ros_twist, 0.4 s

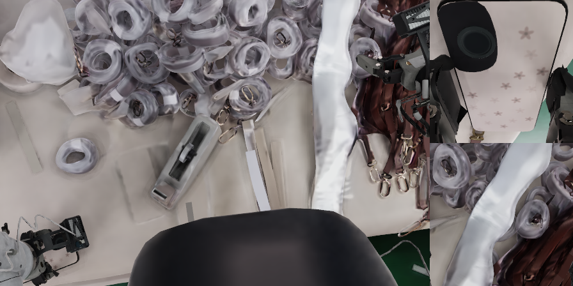R 459 -349 289, 78 21 -59, 27 -96 2, 120. L 168 380 31, 1 0 -100, -97 -24 -1, 72. Camera 184 2 1007, 19 -3 -98, -14 -99 0

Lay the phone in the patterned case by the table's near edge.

right_twist: {linear: {x: 0.000, y: 0.000, z: 0.000}, angular: {x: 0.00, y: 0.00, z: 0.00}}
right_gripper: {position: 0.120}
left_twist: {linear: {x: -0.001, y: 0.000, z: -0.026}, angular: {x: 0.00, y: 0.01, z: -0.08}}
left_gripper: {position: 0.032}
